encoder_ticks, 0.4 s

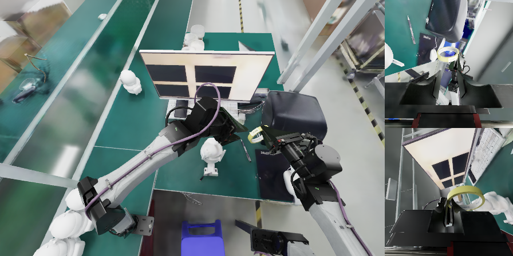R joints 2 68 40 17 -21 98, 378 -204 279, 91 39 -17, -23 12 -97, 9. L joints -42 107 102 -27 17 -85, 347 -109 297, 41 -76 -51, 32 -40 86, 44. Camera 105 10 782, 45 9 -89, 10 -99 -5
2070,2817,2507,2240,1807,3163,9,1575,3270,3206,1745,2243,1085,44

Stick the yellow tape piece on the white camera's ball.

2070,2817,2507,2240,1807,3163,0,1552,3307,3225,1764,2221,1056,44
